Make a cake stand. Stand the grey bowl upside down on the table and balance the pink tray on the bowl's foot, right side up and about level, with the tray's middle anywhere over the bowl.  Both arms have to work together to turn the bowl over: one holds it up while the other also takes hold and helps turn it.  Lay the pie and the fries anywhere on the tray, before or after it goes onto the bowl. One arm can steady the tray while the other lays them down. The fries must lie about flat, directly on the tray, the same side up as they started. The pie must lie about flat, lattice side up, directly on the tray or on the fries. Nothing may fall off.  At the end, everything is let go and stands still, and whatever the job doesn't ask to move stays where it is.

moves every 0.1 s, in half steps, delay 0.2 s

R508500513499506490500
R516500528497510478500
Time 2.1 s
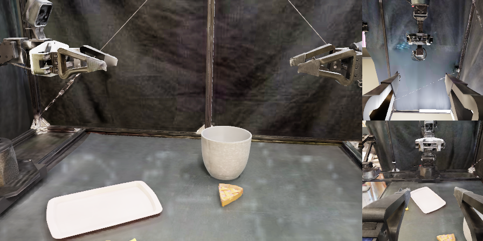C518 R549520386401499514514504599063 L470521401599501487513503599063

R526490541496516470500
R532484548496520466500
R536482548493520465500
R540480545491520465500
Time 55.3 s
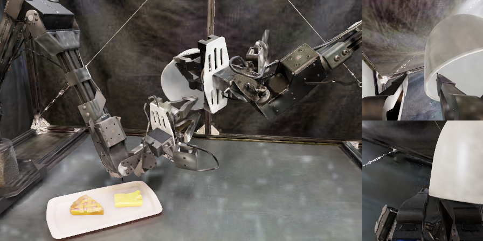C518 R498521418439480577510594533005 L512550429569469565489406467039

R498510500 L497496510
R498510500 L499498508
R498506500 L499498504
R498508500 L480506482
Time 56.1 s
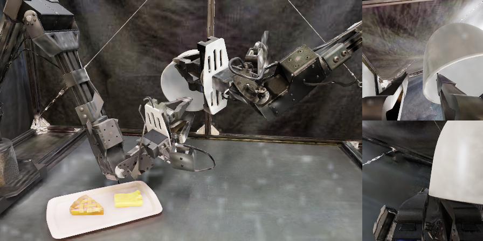C518 R498522418439481577511594533005 L507551426567468567489406467039

L435520464495490509500
L440502486487484510500
L441484510479474513500
L441478524472470514500
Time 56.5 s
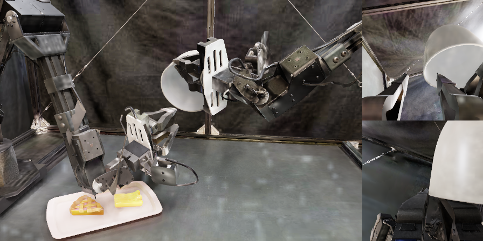C518 R498522418439481577511594533005 L497554421564474572495405470039

L443480524467472512500
L446484519465476511500
L450486519463478509500
R500518498509498493496 L454486516461480507500
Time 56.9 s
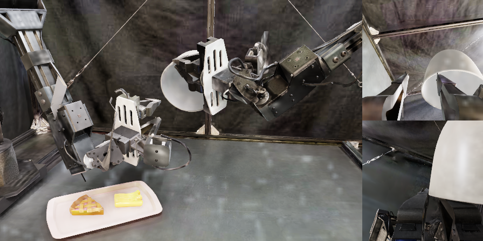C518 R498522418439481577511594533005 L487550426550493587506401488039

R499534494516494486496 L455486514460482503500
R503552492525490477496 L459488511458484499500
R505564493528488470496 L463488511457486497500
R505568493532488468496 L465486513457486496500
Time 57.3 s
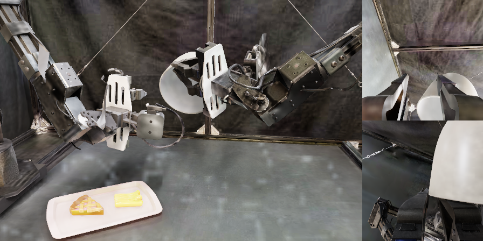C518 R497526416435479573515590540005 L479549430538516591509401513039

R507570493532488466496 L466486515457486496500
R507568491532486468496 L470486514457488494500
R507570493530486468496 L471486512457488492500
R507570493532486468496 L471486512456490490500
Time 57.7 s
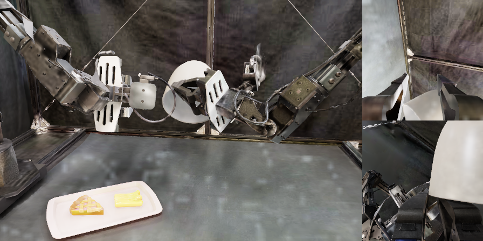C518 R497537414425479563527577557005 L471547432530539587505408539039

R509570493532488468496 L473486512456490488500
R509570493530488470496 L473486512458490485500
R509572493530488468496 L473486512458490485500
R509572493530488468496 L473484512459492483500
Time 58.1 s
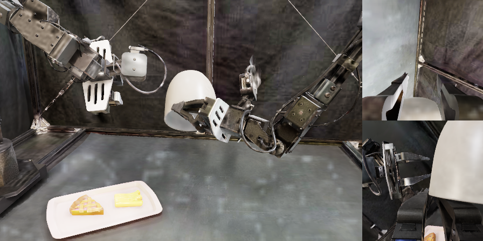C518 R497549412417483553534559573005 L465545435526559576495422562039

R509570493530488470496 L474484514459490481500
R511570493528488470496 L476484513461490479500
R511570494528488468496 L476484513463490479500
R511568493528488468496 L474482514464488474500
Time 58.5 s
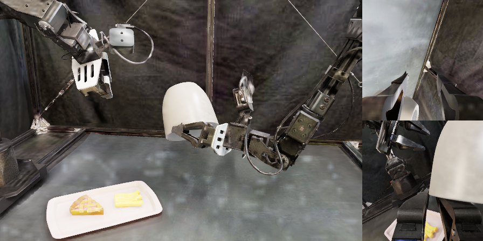C518 R497560410410490543536537585005 L458543437528574561482441579039

R511572494528488468496 L472484514466488474500
R513578492526488470496 L472486516470486472500
R513582494526488470496 L470488516472486471500
R512580496517492478496 L470490516476486471500
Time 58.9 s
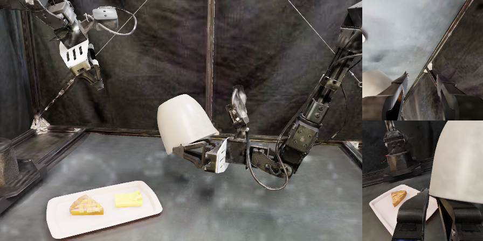C518 R497572409406499534533514593005 L452538439537580548466464587039

R510572499508496487496 L472494516481486474500
R508552503503500494496 L483498512486490482500
R505536505 L487500510490492483500
R505530507 L489500509492492485500
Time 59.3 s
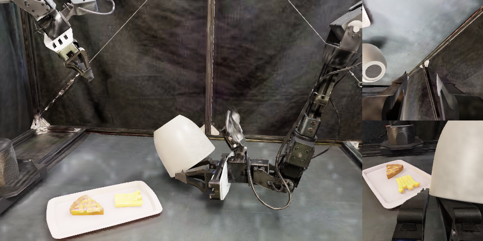C518 R498586407405507530530502595005 L446535442546579541452483586039

R505526507 L489502509494492487500
R505520505 L493502509494492489500
R505516505 L497506506497496492500
R507514505 L499506506497496494500
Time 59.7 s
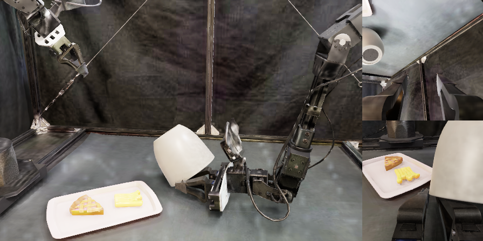C518 R498590408405506530530501596005 L443533443552575541445492583039

R509514505 L497506508497496492500
R509514505 L495504511497494492500
R511512505 L494504513499492492500
R511514505 L499504508499496494500
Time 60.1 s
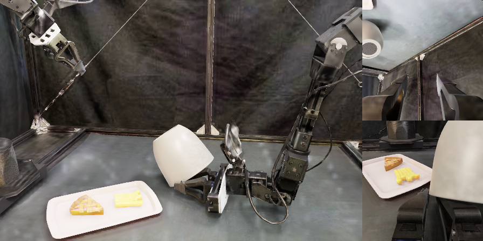C518 R497590408405505530530500596005 L441532444555573542441498581039

R511514505 L504508503
R509512505 L507510505
R509512505 L509512505
R507510505 L509510505
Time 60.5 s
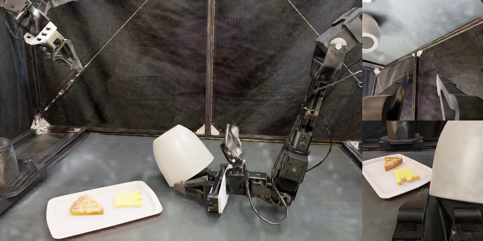C518 R497590408405504530530500596005 L440532445556571543439501579039

R507510505 L509510505
R507510505 L506510503
R507510505 L504508501
R507510505 L502504502
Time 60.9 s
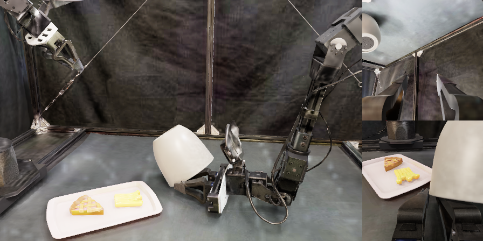C518 R497590408405504530530501595005 L440533445556571543439500580039

R507510505
R507510505
R507510505
R507510505
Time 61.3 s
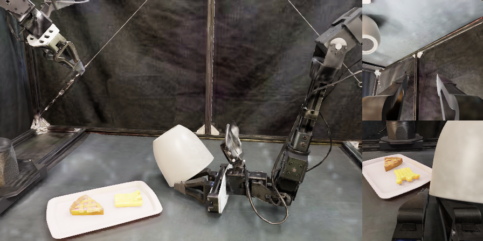C518 R497590408405504530530501595005 L441533445556571543440500580039

R507510505
R509510509498502498540
R509510511498502498540
R508500517500500500540
R507492519502500502528
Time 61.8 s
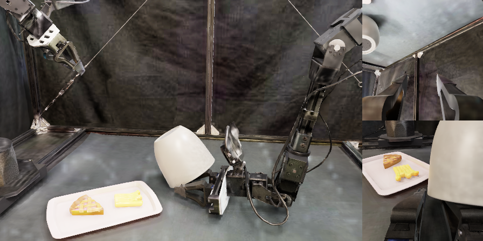C518 R499593409405507531531502595035 L441533445556571542440500580039

R507490521502500502515
R507490521502500502505
R504488518
R504490514
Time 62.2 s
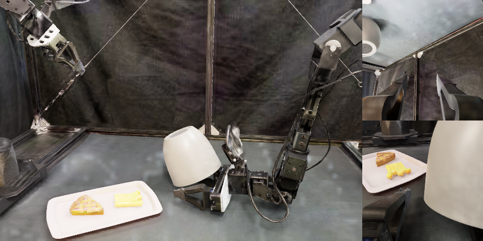C518 R500593413405507531531502595062 L441533445556571542440500580039

R512494502499498492500
R524500495496498482500
R533502490492498473500
R537502487492498469500
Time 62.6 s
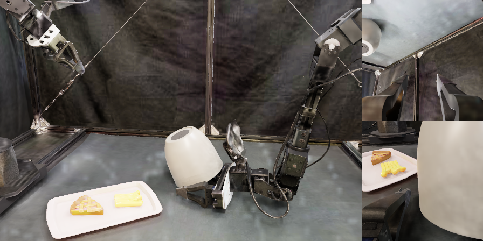C518 R502594414406513531531503595062 L441533445556571542440500580039

R540500485492498469500
R544498484492498469500
R552498481494498469500
R558498480494498471500
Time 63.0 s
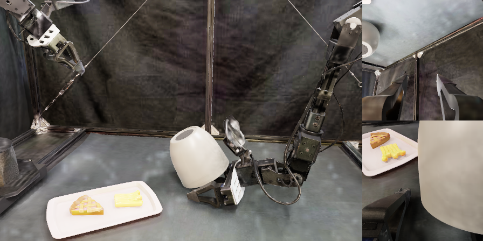C518 R509595412410533529531503595062 L441533445556571542440500580039

R564498478496498482500
R567498475499498490500
R569498475
R569498475
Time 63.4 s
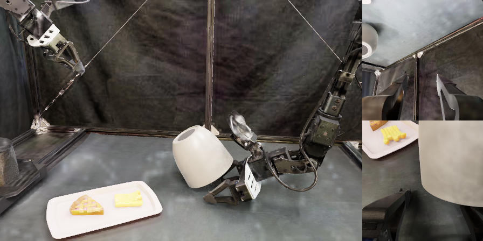C518 R519595409415545527532503595062 L441533445556571542440500580039

R569488475
R569478475503498496500
R556436479500498488500
R538396483500498484500
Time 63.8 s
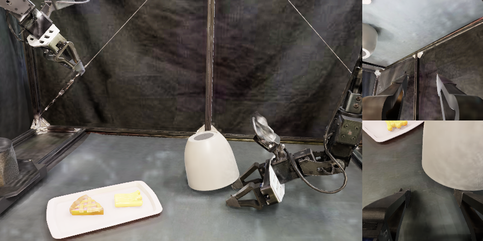C518 R531595405416548527533503595062 L441533445556571542440500580039

R526388484498496484500
R522400483496496486500
R512438486499496492500
R497464492
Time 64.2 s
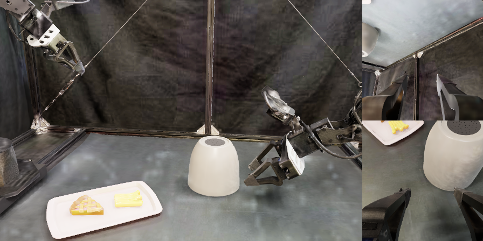C518 R538579403422557526533503594062 L441533445556571542440500580039

R489482495504494501500
R486484498504494503500
R486482498505496505500
R484482500503498506500
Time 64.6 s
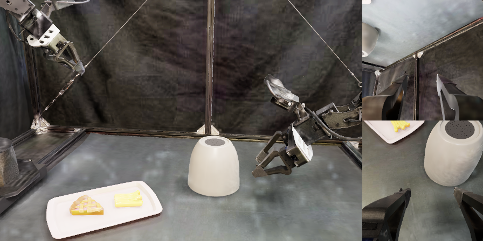C518 R540577402424560525532502595062 L441533445556571542440500580039

R488486500
R492492499
R496496499
R498498498
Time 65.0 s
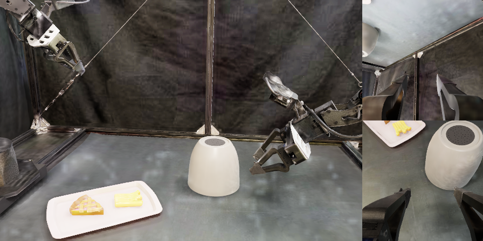C518 R538575403423558525532502595062 L441533445556571542440500580039

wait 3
R472496487503490492500
R445494479504480483500
R455498480502484486500
R451502482504484483500
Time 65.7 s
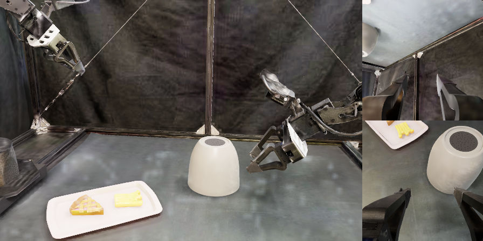C518 R533573401423560521526500596062 L441533445556571543440500580039

R441500479505482479500
R441500477505480477500
R436498476505480477500
R431500479507480477500
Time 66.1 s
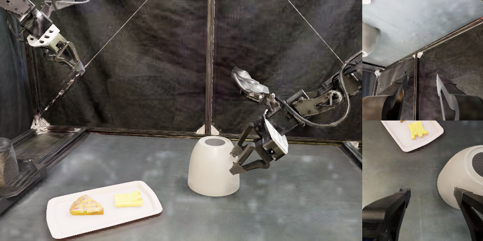C518 R524572397428567515515495599062 L441533445556571543440500580039

R429498479507480477500
R426500477509480477500
R424502478511480476500
R428502477511482476500
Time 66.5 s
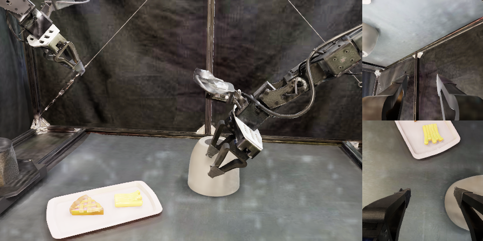C518 R512572394436576509502489599062 L441533445556571543440500580039

R430506477511482476500
R428508475513482474500
R436508476511484476500
R436512474513484476500
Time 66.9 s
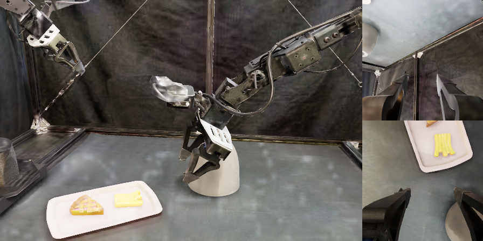C518 R499573389447584508488483598062 L441533445556571543440500580039

R434516474515484474500
R443514477513486478500
R440514474512486482500
R437514478512488484500
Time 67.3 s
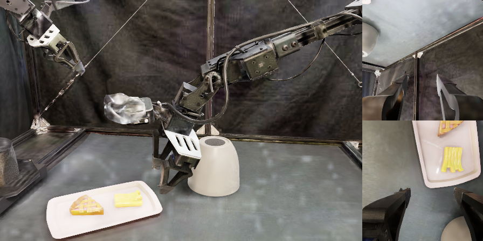C518 R488577385459591510475478594062 L441533445556571543440500580039

R439514480512490484500
R447508483510492487500
R468498488505496493500
R475494491506498497500
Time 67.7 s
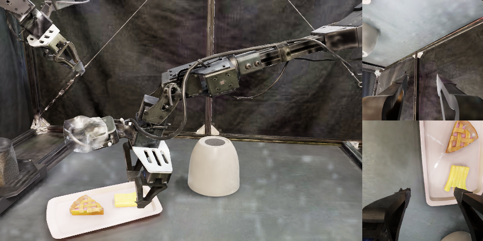C518 R477582381468594514466475591062 L441533445556571543440500580039

R473494493506498499500
R473494493
R479494493504498498500
R481490494
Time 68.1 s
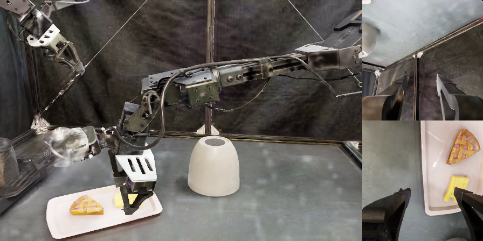C518 R473583379470594517465473590062 L441533445556571543440500580039

R483490494502498500500
R483488494502498500500
R483488494
R485488494502498502500
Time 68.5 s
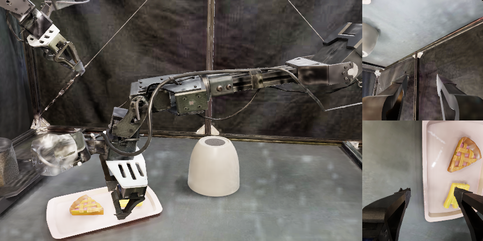C518 R470585379471594518463472589062 L441533445556571543440500580039

R490484497
R496484499
R498482498
R498482500
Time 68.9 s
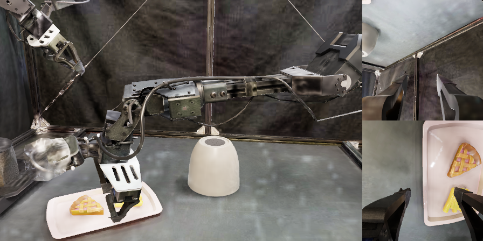C518 R468585378472594518462471588062 L441533445556571543440500580039

R498484500
R498484500
R498484500
R498484500
R498486498
R498488500
R498488500
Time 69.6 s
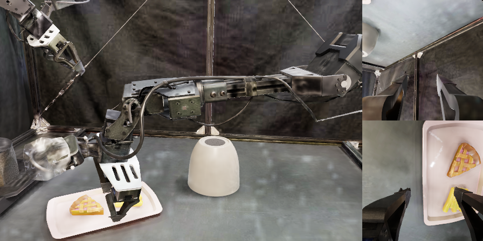C518 R468585378472594518462471588062 L441533445556571543440500580039

R498488500
R498490500
R498494500
R500494500
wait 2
